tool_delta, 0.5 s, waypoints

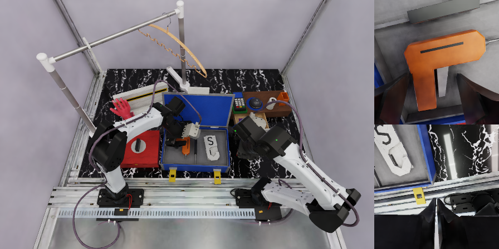R 217 758 303, 1 92 40, 97 9 -23, 0. L -35 876 423, 47 87 -13, -26 -1 -97, 69. Camera 947, 0 86 50, 100 0 0

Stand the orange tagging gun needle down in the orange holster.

R500500500500500500500 L502498500501501500501
